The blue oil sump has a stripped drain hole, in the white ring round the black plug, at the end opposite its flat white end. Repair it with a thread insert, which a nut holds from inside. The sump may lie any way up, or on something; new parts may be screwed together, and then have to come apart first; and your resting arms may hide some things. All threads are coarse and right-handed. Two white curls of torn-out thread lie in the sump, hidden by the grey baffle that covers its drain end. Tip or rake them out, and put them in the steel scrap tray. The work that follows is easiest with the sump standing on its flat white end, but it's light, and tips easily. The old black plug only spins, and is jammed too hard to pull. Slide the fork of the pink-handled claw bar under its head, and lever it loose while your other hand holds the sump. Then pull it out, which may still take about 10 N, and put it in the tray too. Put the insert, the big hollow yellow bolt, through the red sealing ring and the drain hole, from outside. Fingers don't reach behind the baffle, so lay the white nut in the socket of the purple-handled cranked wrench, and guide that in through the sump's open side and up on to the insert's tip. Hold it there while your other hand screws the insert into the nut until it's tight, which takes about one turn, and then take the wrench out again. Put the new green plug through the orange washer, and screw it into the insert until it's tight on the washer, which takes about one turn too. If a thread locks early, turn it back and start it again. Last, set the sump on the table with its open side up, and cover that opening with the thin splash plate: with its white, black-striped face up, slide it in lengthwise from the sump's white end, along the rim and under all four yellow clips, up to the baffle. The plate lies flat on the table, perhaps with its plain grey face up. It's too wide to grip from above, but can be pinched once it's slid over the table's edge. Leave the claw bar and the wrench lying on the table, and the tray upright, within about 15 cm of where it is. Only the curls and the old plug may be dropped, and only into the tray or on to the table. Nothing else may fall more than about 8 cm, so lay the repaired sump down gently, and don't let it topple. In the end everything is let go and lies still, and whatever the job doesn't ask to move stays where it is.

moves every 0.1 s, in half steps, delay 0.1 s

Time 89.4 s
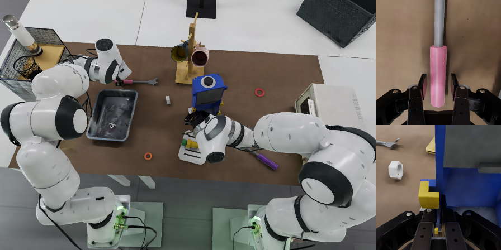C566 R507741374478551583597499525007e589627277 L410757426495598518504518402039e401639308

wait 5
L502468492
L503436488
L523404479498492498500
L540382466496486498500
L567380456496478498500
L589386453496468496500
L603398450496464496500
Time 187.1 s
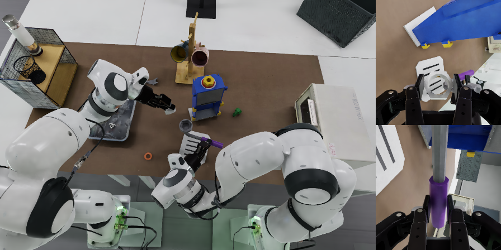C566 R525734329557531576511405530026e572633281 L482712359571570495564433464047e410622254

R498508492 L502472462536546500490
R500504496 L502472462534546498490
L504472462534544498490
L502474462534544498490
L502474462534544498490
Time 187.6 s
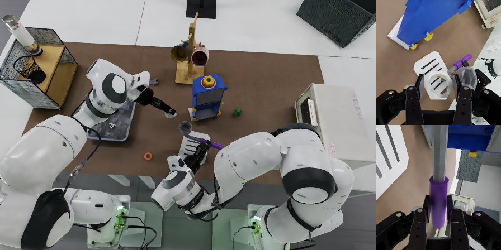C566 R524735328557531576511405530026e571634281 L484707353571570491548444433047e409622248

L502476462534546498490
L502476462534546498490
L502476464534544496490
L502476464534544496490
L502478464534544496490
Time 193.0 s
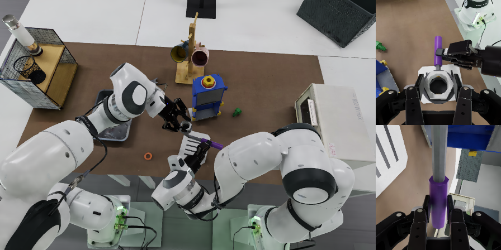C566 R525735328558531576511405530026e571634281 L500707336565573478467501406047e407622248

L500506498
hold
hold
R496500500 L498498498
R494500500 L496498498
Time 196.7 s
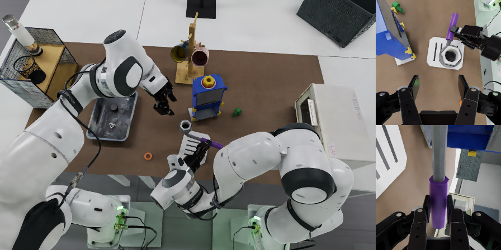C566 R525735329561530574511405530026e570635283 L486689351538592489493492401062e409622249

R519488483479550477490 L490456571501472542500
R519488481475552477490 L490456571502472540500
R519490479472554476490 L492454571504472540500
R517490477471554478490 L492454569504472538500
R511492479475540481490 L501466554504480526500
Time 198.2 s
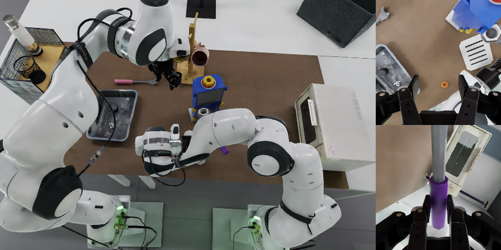C566 R535730326597521507516413547026e559654299 L479678367500600500586500449062e415623267

R501482478475534489490 L514494507500410500500
R501480480475534489490 L513494509500400498500
R501480480475534489490 L513494509500386498500
R499482482479528491490 L513496509500366498500
R497486486484520493490 L516494507502358498500
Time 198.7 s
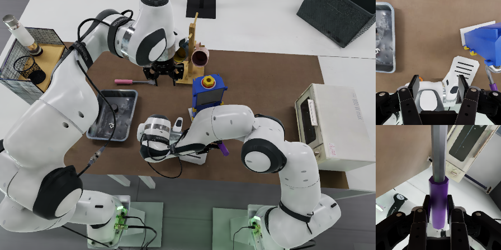C566 R537728324598517488521416551026e558658302 L478678367499600500598501520062e415623267

R493488486486512495490 L518494507502354498500
R493488484488508495490 L518494507502352498500
R493486484490508495490 L517494509502350496500
R495486484490508495490 L517494509504350496500
R495490488492506496490 L517492509504350496500
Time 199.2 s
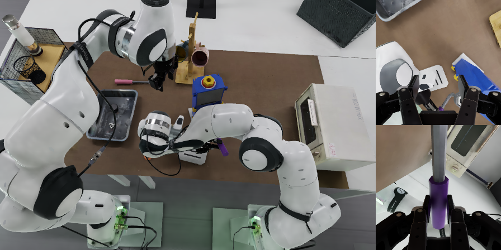C566 R536727323598515484521418553026e557660303 L478678367498600499539502592062e415623267

R498494494494504498490 L517492509504350498500
L517492509504396496500
L517492509504440496500
L517492509504474496500
L517492509504490496500
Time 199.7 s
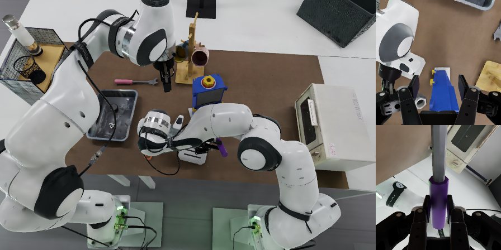C566 R536727322597513481522419555026e556662303 L478678367498600498477502597062e415623267

L517492509504498496500
L517492509504500496500
L515492509504502496500
L512496507
L508498506
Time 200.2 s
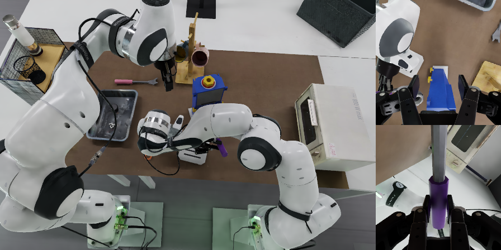C566 R536727322597513481522419555026e556662303 L480677368499600500475500597062e415623267

L504500504
hold
hold
hold
hold
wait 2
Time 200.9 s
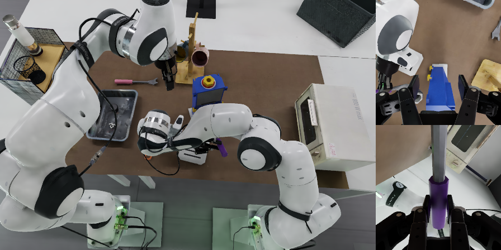C566 R536727322597513481522419555026e556662304 L480677368500600500475500597062e416623269

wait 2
R496510526494498498490 L526502506
R489522553486496499490 L553504515
R484528573484496499490 L578508523
R479532581486498497490 L590510533
R480530561490500497490 L570510530
R477524553494502496490 L572508532
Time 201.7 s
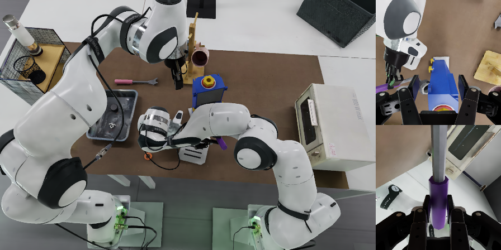C566 R535729332598513483521423561026e554666305 L492678370501600500478501598062e417625276

R475520552 L576508531
R478514541 L558504525502496504500
R480514541502502498490 L568504524500496504500
R482514541 L572504524498496506500
R486514535 L555502519498494506500
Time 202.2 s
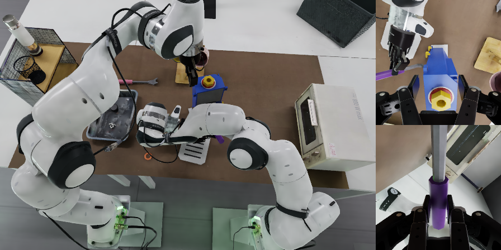C566 R533730339598512483520424562026e551672306 L504679375502600501478500598062e421629288

R486516535508502500490 L565506520498494506500
R486520535514502501490 L572508524498494506500
R488518531512502499490 L557504519498496506500
R490522527518502503490 L557514519498496506500
R490526527524500505490 L555522519498496504500
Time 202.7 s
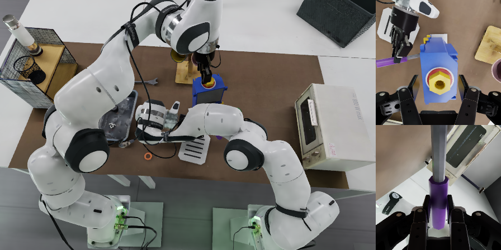C566 R531730343598514483521421558026e549675305 L516680378502600500479500598062e428636298

R490532527532500506490 L541532516500494506500
R490536527537500508490 L529538510500494506500
R492534529539500510490 L514540505500494506500
R494530528541500512490 L504536504502494506500e515500489
R496522530541498512490 L502534504504496506500e511492481
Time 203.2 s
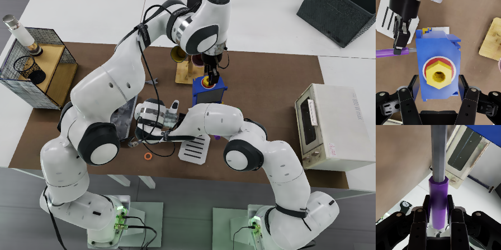C566 R530734345597521485525413542026e549674305 L521687381502600498478502597062e432641303

R498518530539498510490 L502534498504496506500
R504514526531498508490 L498526492504498506500
R506510528530498506490e510472493 L493518490
R506510530530498506490e512470493 L491510491
R506508526528498506490 L489506491
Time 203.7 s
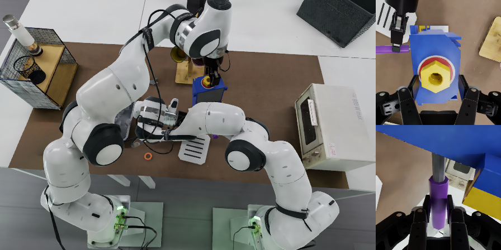C566 R529734349596527489529408526026e550671304 L523691382501600499477502597062e434641302

R503506522526498506490 L489504491
R501504518526498506490 L489504489
R499504520526498506490 L491502489
R501506516520498505490 L493500490
R503510514514498503490 L496500494e503490482
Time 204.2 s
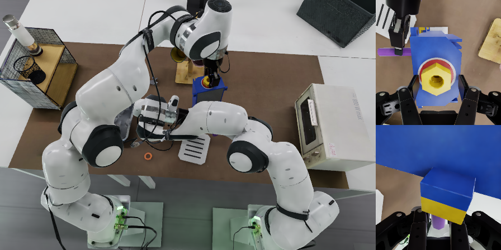C566 R528732351595532493532406514026e551668303 L522691381500600500476500597062e434640301

R505514510510496501490 Le505494488
R505516510508496502490
R505516510506498502490
R505516510506498502490
R504512508
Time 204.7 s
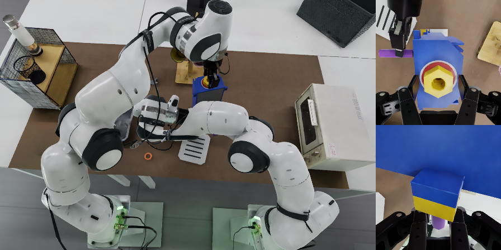C566 R528733352594532494533406511026e551667303 L521691380499600501475499597062e434639299

R502508506
R502502504
R502500504
hold
hold
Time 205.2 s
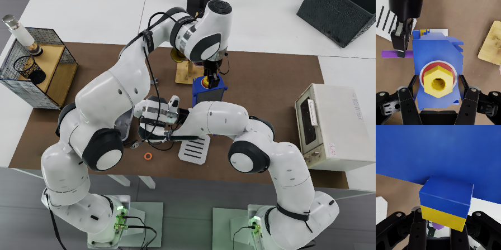C566 R529734353594533495533406510026e552667303 L521691380499600500476499597062e434639299

hold
hold
hold
R496496500 L502500502500500498460
R494490500 L502500502500500498460
R494484500 L500500502500500500460
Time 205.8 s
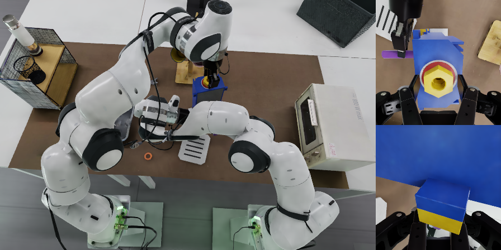C566 R529734353594533496533406510026e552666303 L521691380500600500476499597050e434639299

R496480500 L500500500498500500460
R496476498 L500500500498500500460
R496474496 L500500500498500500460
R500478494 L500500500498500500460
R502480494
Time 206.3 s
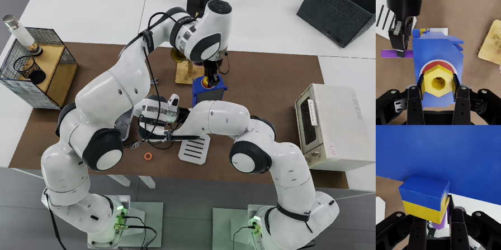C566 R528731353594534497534406508026e552665303 L521691380500600500476500597042e434639299

R506482496
R508482500494502496490 Le508500494
R506482500494502496490 L498500500500508500490e508498494
R502482502494500496490 L498500500500516502490
R498480500494500496490 L498502498502506502490
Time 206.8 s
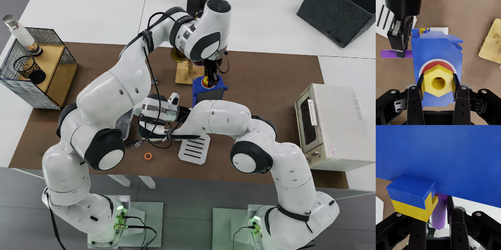C566 R528730354594534497535407508026e553665302 L522691381500600500479500598042e435639299

R494480496494500496490 L498502498500494502490
R493480490496502496490 L498500496500482500490
R495478488496502496490 L498500496500474500490
R499478488496502496490 L498502496500486502490
R503478488496502496490 L498502498502500502490
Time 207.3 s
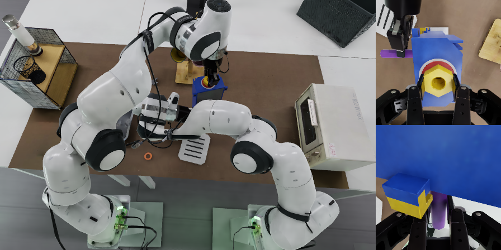C566 R528729354594535497535407509026e553664302 L522691381501600499475501597042e435640299

R503478490496502496490 L498502496502512502490
R504476494496502494490 L498502496502520502490
R504476494496502494490 L498502496502560502490
R504476494496504494490 L498502496502598502490
R504476494496504494490 L498502496502626502490
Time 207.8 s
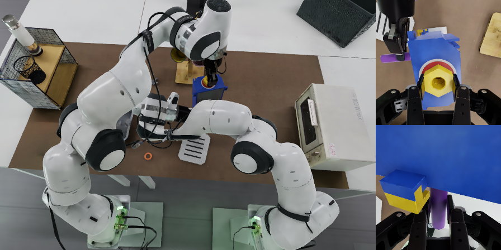C566 R528728354594535497535407509026e553664302 L522691381501600499499501600042e435640299

R504476496496502496490 L498502498502640502490e498500500
R504476496496502496490 L498502498502646502490e498500502
R504476496496502496490 L498502496502650502490
R502478496496502496490 L498502496502650502490
R500482498 L498504496500650502490
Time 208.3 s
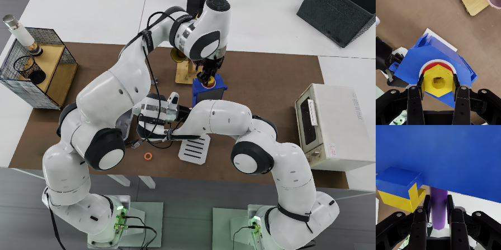C566 R528727353594533497533406510026e553664302 L522691381501600500579499561042e434640300

R498488500 L498506496500650504490
R496498502 L498502498502650502490
L498502496502650502490
L498502494500652502490
L498502494500652504490
